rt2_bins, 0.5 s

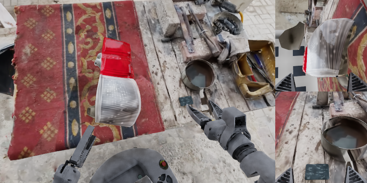R 335 -402 98, 72 -24 -65, -30 -95 2, 87. L 431 19 122, 64 -74 -20, -13 15 -98, 92. Base. Camera 323 -41 715, 27 -25 -93, -49 -87 9

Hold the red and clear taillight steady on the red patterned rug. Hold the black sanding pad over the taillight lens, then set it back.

0 125 135 139 131 126 129 68 125 132 130 130 128 128 57 128 128 128
